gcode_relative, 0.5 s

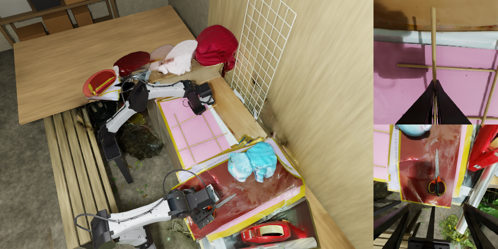R 272 -293 187, 41 5 -91, 11 -99 0, 98. L 532 206 75, 29 -2 -96, 2 -100 3, 5. Camera 107 -501 1195, 24 50 -83, 90 -43 0

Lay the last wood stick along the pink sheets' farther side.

T1 G91 G1 X0.0 Y0.0 Z0.0 A0.0 B0.0 C0.0 S98.2
T2 G91 G1 X-5.7 Y2.5 Z-19.8 A0.2 B2.4 C0.4 S0.0
